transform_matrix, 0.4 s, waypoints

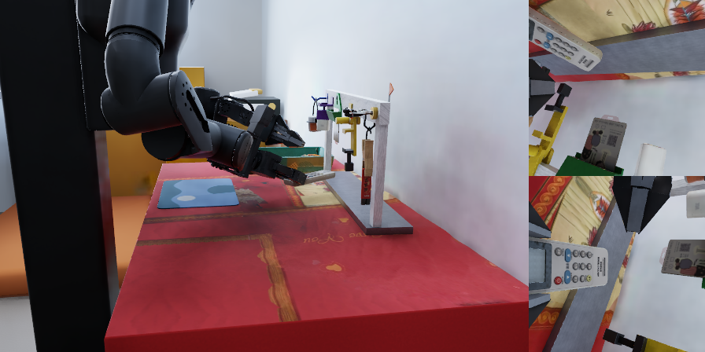R 309 -27 65, 84 31 -45, 39 -92 10, 53. L 334 46 140, 77 -53 -36, 43 1 90, 0. Camera 73 -1070 334, 15 96 -24, 99 -15 0
right matrix: 0.382 0.390 0.838 0.309 0.256 -0.916 0.309 -0.027 0.888 0.097 -0.450 0.065; gripper: 0.053
left matrix: 0.477 0.431 0.766 0.334 0.845 0.014 -0.534 0.046 -0.241 0.902 -0.358 0.140; gripper: 0.000

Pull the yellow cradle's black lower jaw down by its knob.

right matrix: 0.132 0.473 0.871 0.321 0.441 -0.815 0.376 -0.044 0.888 0.335 -0.316 0.087; gripper: 0.012
